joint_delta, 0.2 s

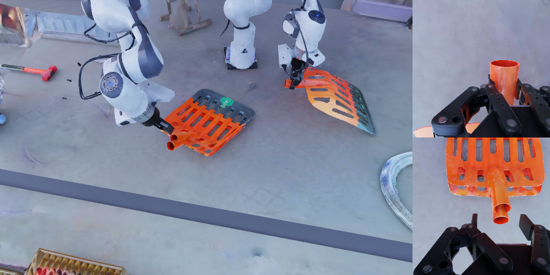R joints 3 44 9 -62 14 91 47, 661 -114 215, -32 29 -90, 63 77 2, 66. L joints 23 -9 2 -152 0 141 -55, 370 475 138, -2 -3 -100, -98 19 2, 29. Camera 1358 -15 1011, -63 5 -78, 8 100 0

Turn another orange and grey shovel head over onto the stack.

R483414486408485514480501 L504422498525515413486471
